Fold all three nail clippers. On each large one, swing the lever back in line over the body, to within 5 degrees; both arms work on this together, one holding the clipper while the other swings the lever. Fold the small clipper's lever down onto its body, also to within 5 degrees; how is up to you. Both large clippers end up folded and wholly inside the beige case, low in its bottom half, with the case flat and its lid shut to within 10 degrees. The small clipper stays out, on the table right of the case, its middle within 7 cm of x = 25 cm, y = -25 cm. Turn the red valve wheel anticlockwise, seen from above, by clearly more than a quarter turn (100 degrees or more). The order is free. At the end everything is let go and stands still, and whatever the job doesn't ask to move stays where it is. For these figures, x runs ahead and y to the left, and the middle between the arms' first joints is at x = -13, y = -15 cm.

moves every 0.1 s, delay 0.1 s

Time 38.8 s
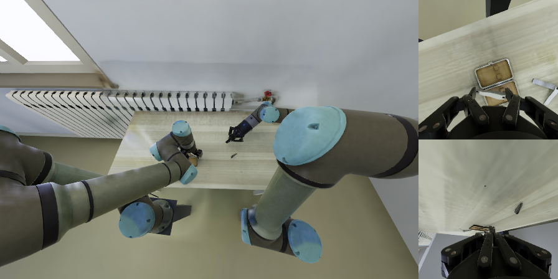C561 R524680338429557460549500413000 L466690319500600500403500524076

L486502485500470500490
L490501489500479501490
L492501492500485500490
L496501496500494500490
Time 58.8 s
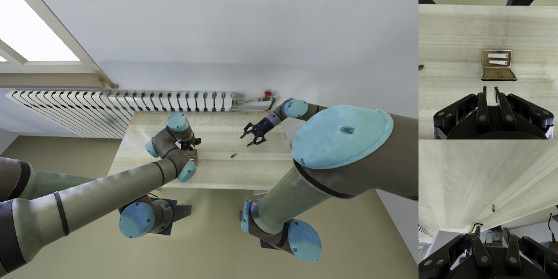C561 R548668332428557461547500412060 L466678335500599512400500502022

L483524498488500500500
L489514483492500500500
L493503478495500501500
L497494472
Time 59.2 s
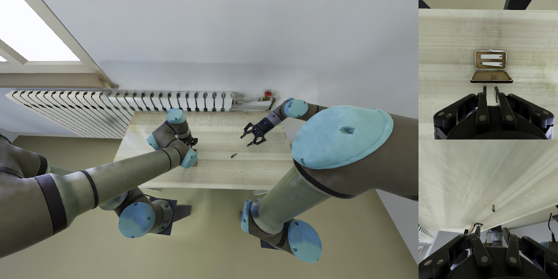C561 R548668332428557461547500412060 L462683331500600500400500502022

L499494471
L499498470
L500502470
L499509471
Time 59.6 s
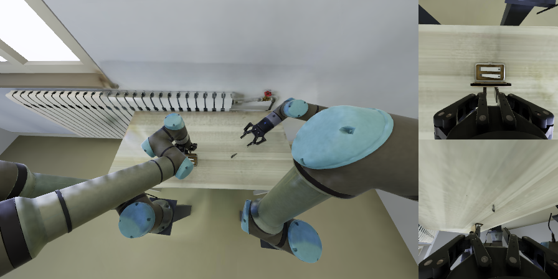C561 R548668332428557461547500412060 L461682321499600499400499502022

L500514473
L499517480
L500518485
L500515491
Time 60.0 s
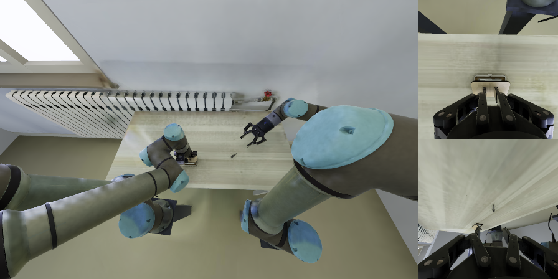C561 R548668332428557461547500412060 L461688313500600500400500502022

L500512493
L500506497
L500503499
hold
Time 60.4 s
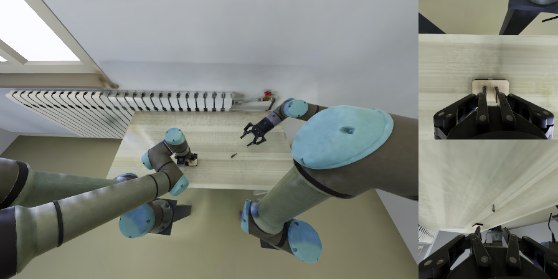C561 R548668332428557461547500412060 L462690311500600500400500502022

hold
L499495500
L499490500
L498476502501500499538
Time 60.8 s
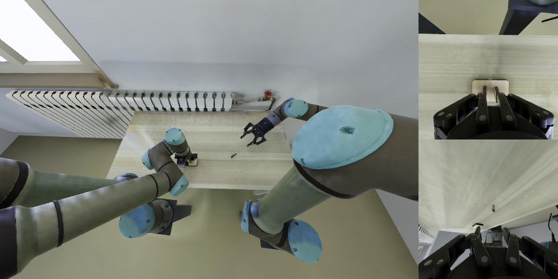C561 R548668332428557461547500412060 L461689311499600499400499502022

L497467505501500499538
L492458510501500499538
L489457514500500500526
L486458517500500500514
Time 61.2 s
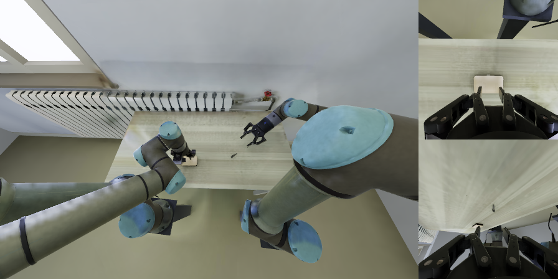C561 R548668332428557461547500412060 L459676314500600500400500502058

L487459517
L489469513
L493477509
L497490504
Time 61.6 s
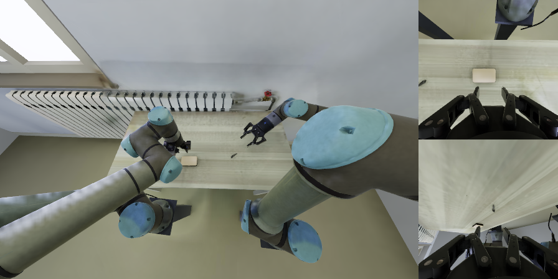C561 R548668332428557461547500412060 L455664319500600500400500502060

L499495502
hold
hold
hold
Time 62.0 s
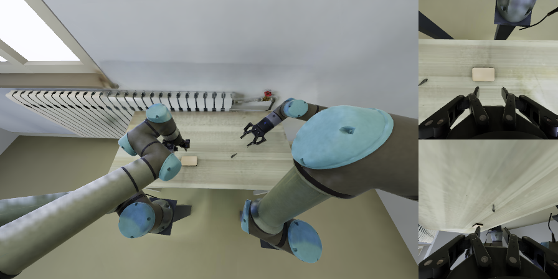C561 R548668332428557461547500412060 L455663319500600500400500502060

hold
hold
hold
hold
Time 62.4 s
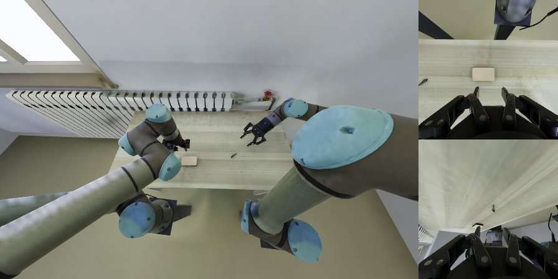C561 R548668332428557461547500412060 L455663319500600500400500502060

hold
hold
hold
hold
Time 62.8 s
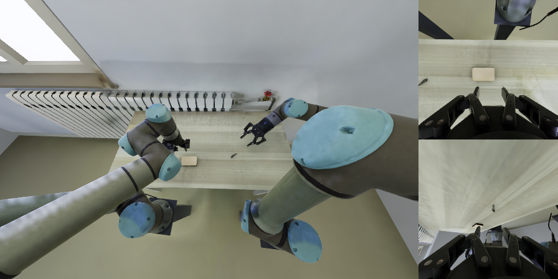C561 R548668332428557461547500412060 L455663319500600500400500502060

hold
hold
hold
hold
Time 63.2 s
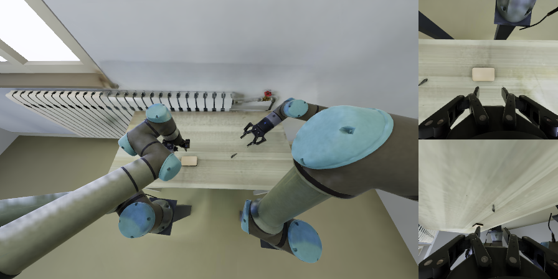C561 R548668332428557461547500412060 L455663319500600500400500502060

done
